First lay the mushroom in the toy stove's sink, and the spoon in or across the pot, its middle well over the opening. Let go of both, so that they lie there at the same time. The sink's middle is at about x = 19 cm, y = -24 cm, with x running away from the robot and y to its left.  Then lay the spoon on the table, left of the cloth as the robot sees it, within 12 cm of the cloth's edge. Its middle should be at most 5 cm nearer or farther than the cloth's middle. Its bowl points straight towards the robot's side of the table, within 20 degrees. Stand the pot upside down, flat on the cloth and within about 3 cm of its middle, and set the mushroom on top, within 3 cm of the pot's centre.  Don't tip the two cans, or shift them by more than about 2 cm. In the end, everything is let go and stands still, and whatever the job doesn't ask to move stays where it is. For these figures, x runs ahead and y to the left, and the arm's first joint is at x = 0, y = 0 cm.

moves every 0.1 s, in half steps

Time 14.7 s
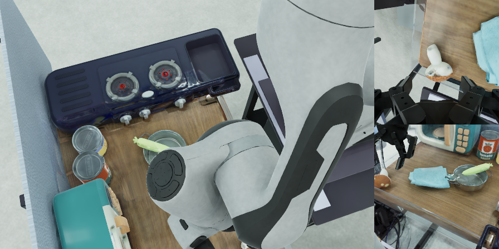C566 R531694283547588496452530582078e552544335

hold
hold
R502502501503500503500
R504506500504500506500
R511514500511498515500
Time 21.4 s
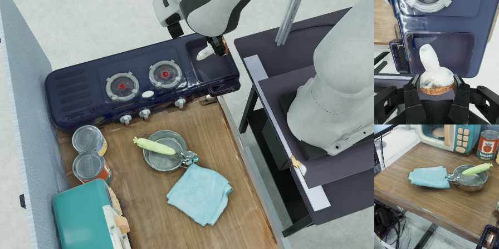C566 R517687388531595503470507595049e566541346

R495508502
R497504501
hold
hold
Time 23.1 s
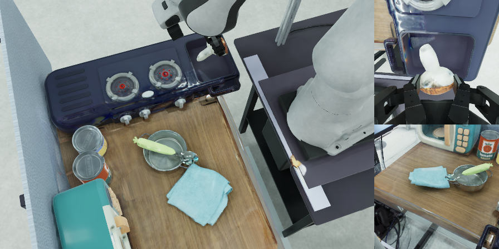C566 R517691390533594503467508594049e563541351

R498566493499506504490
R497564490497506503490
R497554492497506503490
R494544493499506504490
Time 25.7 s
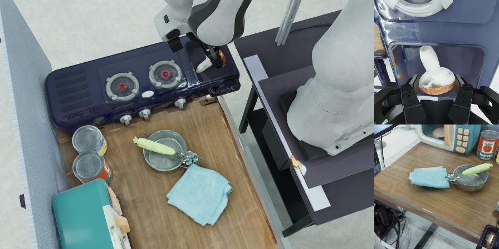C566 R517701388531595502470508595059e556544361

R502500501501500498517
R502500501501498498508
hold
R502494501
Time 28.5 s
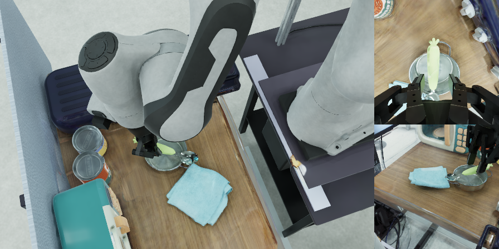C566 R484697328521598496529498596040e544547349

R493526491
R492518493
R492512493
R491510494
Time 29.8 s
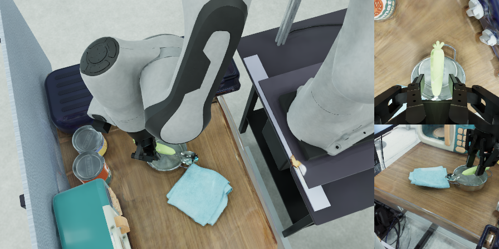C566 R483700326520598494529500596040e541548351

hold
R501500503500500500460
R501502503500500500460
R501502503500500500464
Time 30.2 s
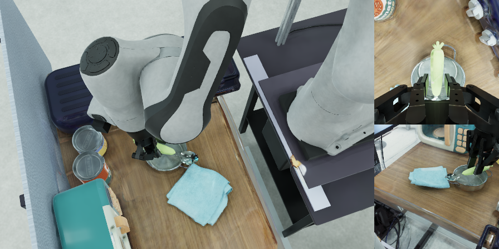C566 R483700326520598494529500596023e541548351

R502502501500500500473
R502502501500500500481
R502502501500500500481
R502494501500500500481
R502486501
R508472490500498500490
R512460481500494500490
R528450451500484500490
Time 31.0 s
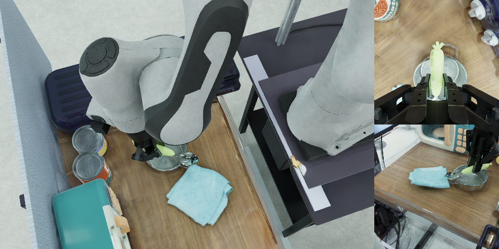C566 R483699325519598494529500596019e542548350

R544446427500474500490
R566454397501462498490
R584466379503454499490
R594478370503448499490
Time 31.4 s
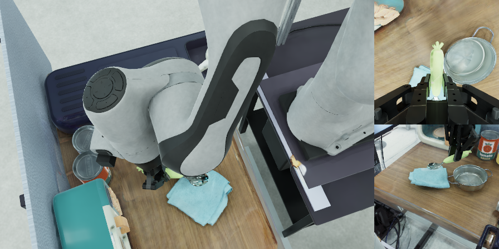C566 R489695307520598496512501599019e546546343

R598484367503446499490
R594488371503448499490
R589492374503450499490
R576502395504456500490
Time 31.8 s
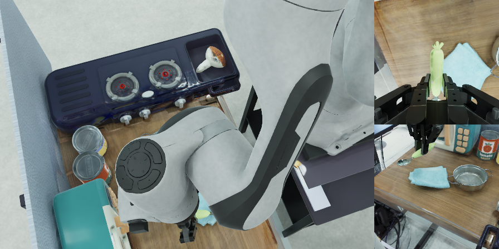C566 R502694285519598502484501599019e548546337

R563514406505462498490
R542532433501474496490
R525546452500484494490
R510556476498494493490
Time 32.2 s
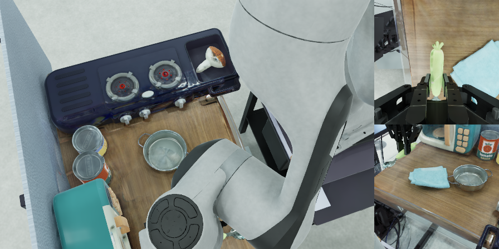C566 R510697275517598507469499595019e544548333

R503562488498498493490
R500556494
R500546494
R500532494
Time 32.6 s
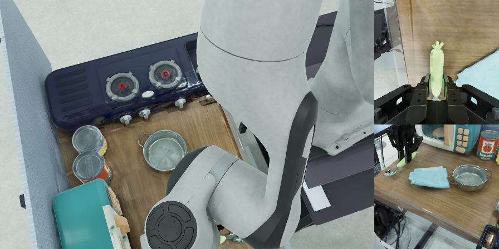C566 R510705275519598506469500595019e534553333

R498520493
R497508492
R496502494
R495498496
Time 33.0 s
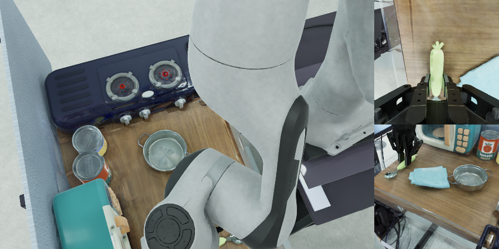C566 R510707274520598506469500595019e532555332

R497498497
R496498499
hold
hold
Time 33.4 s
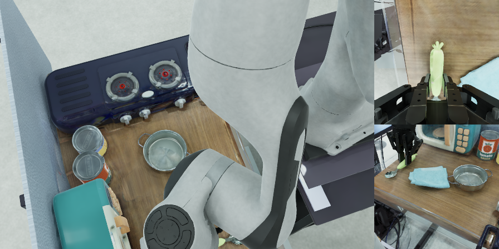C566 R510707274520598506469500595019e532555332

hold
hold
hold
R502500501502500501519
R502502501502500501519
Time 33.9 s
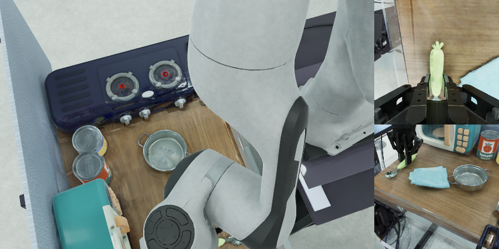C566 R510707274520598506469500595019e532555332

R502502501500500500519
R500500500500500500512
R499492502
R499486502
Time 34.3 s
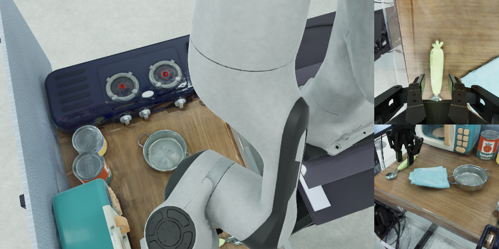C566 R510707273519598506469500595038e532554332

R498468506500502504500
R496452511502506507500
R488434530505516521512
R484424552508524533512
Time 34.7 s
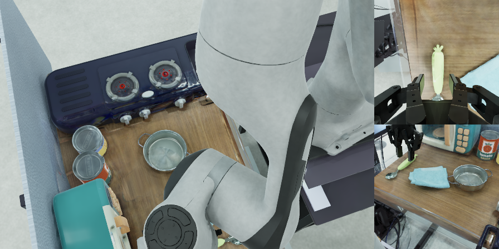C566 R507703273515599506473499596045e537552332

R479426580512534552509
R476430598515540566500
R478438610517544576500
R480442610517546578500
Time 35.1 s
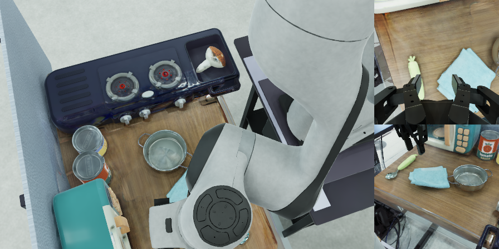C566 R502695283488598513493486599050e552545332

R487452604513550581500
R490460601513552582500
R498470603513554587500
R504478605516558590500
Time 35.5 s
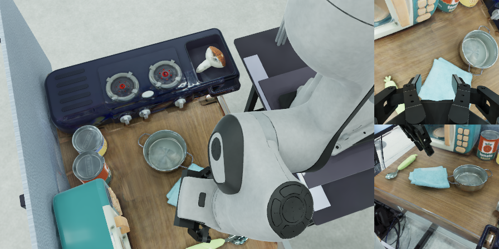C566 R500692294461589525520482596050e561543332

R507482602516558595500
R510486599515558598500
R516496586512550589500e415530460
R523512573510544577500e369550450
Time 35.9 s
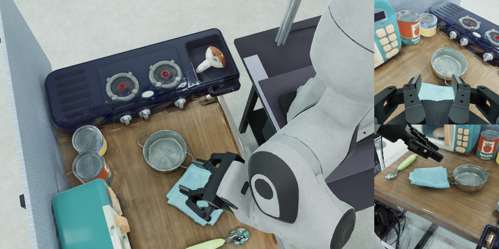C566 R500689308435561545551491585050e559544328

R527532556507532552500
R527546541505524532500
R520546525505516515500
R512540518504512506500
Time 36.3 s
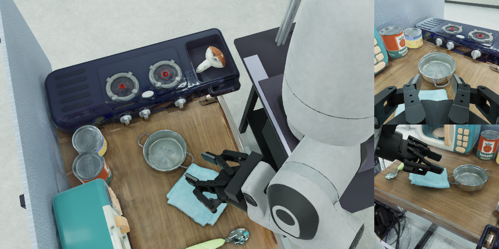C566 R504693313430548553561501579050e544551322

R506526513504508501500
R502512512504504501500
R502504512
R502498512
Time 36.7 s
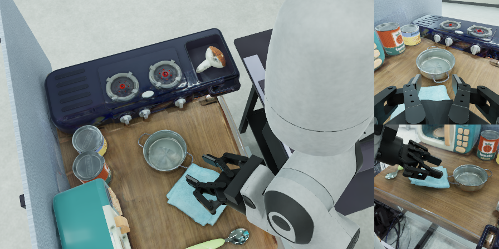C566 R504696313431548554562502578050e539554321

R502498512506502500500
R501498513506502500500
R504498512
R505500509
